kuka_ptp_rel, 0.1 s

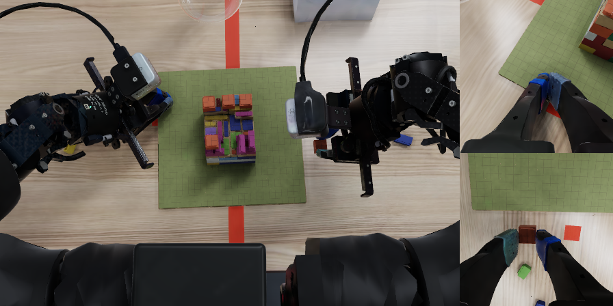R joints 36 45 -73 78 19 44 -21, 237 -114 45, 0 39 -92, 100 3 1, 15. L joints -32 -29 70 39 -23 -31 -21, 314 86 13, 38 -69 -61, -88 -48 0, 0. Camera -15 -2 849, 29 1 -96, -3 -100 -1

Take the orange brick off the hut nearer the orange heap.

R: PTP_REL {A1 -0.08, A2 -0.32, A3 -0.46, A4 -1.82, A5 -1.84, A6 -0.11, A7 2.78}
R: GRIP(0.0)
